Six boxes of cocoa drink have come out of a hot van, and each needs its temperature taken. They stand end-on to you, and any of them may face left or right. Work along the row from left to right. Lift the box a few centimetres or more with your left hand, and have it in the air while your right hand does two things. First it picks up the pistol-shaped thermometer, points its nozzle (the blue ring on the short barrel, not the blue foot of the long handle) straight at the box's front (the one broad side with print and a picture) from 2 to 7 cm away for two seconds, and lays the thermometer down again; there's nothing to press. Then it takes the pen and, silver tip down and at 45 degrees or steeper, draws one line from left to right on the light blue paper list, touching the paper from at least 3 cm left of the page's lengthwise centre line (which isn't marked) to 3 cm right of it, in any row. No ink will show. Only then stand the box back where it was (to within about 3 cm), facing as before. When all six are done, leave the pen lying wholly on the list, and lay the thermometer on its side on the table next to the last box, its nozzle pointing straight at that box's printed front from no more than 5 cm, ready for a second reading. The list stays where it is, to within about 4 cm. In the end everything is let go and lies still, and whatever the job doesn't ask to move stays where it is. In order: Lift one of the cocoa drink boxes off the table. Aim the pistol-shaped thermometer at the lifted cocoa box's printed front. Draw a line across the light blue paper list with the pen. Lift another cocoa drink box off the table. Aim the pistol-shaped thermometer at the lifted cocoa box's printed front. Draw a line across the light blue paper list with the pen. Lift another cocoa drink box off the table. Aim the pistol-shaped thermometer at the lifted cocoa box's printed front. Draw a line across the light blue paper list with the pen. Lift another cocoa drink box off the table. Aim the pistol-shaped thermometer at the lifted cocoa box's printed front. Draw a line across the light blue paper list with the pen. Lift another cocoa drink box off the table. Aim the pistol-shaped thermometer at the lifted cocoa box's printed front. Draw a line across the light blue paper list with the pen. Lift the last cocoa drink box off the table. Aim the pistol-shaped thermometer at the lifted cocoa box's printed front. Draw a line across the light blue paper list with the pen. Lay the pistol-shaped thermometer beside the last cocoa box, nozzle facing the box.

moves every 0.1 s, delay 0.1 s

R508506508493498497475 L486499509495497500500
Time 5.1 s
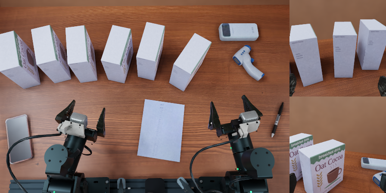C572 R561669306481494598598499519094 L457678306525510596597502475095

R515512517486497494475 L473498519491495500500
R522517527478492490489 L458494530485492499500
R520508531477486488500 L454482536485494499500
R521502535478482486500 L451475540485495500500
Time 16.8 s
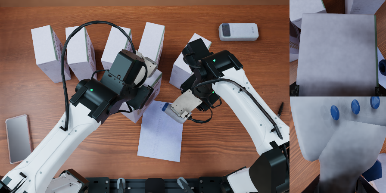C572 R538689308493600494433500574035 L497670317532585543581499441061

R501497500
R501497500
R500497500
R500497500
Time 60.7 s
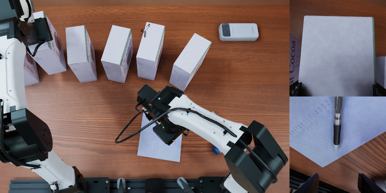C572 R525707284515597484576499565045 L412672363486583554596499526061

R493502505 L499497495
R493502505 L499497495
R493502505 L499497495
R494502503 L499497495
R496502502 L499497495
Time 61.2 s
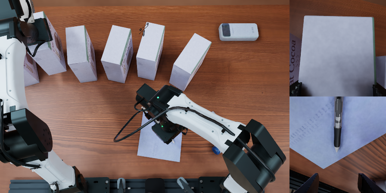C572 R524707284515597484577499564045 L412672363486583553596499526061

R498501501 L499496495
R498501501 L499496496
R498501501 L499497497
R498500501 L499498498
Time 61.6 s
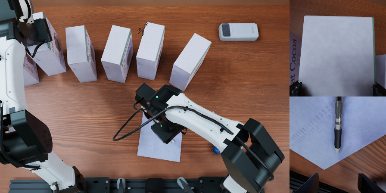C572 R523707285515597483578499563045 L412671362486583553596499527061

R498501501 L499499498
R498501501
R498501501
R498501501
R498501501
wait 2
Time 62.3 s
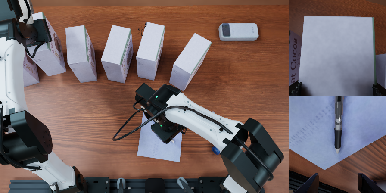C572 R523708285515597483578499563045 L412671362486583553596499527061

hold
hold
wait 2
R499517503499501500500
R499534505
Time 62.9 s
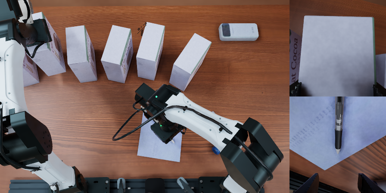C572 R523708285515597483578499563045 L412671362486583554596499527061

R503542503498502497500
R512542496495501495500
R514538493495501494500
R514535494496501495500
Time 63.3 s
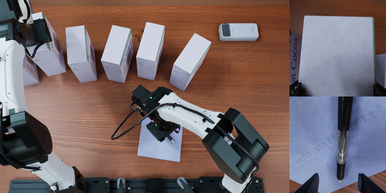C572 R519720288514598484578499563045 L412671362486583554596499527061

R514524493496501496460
R515513493497501496460
R516513492496501496478
R516513491496501496490
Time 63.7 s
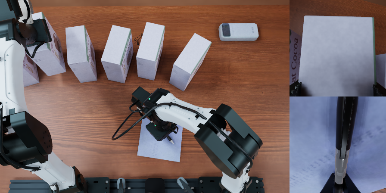C572 R519724288514598484578499563010 L412671361486583554596499527061

R516513491496501495490
R516513491496501495490
R515494492496501496490
R513476492497501496490
R509455494498498500490
R497437503503496507490
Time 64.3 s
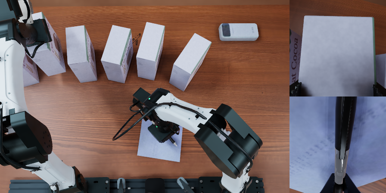C572 R522721285519596479578498563010 L412671361486583554596499527061

R486445508508488520490
R483464506508480527490
R487482499505474528490
R494494492502471526490
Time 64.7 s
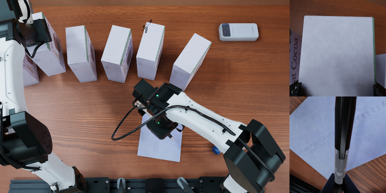C572 R516706288501599489571507570010 L412671361486583554596499527061

R495498489502469526490
R494497488502468527490
R493496488503468528490
R492496488503467529490
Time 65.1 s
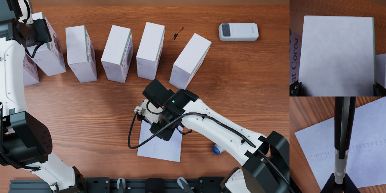C572 R511705289476597491545520587010 L412671361486583554596499527061

R491495486503467530490
R490495485503467530490
R489494485504467531490
R488493485505467532490
